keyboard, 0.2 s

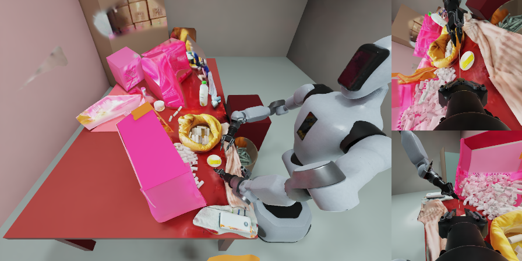R 186 837 661, -46 29 -84, -88 0 48, 30. L 119 865 535, -46 53 71, 59 78 -20, 0. Camera 948, 0 70 72, 100 0 0

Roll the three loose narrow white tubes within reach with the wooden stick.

R> a3 f2 s5 L> x1
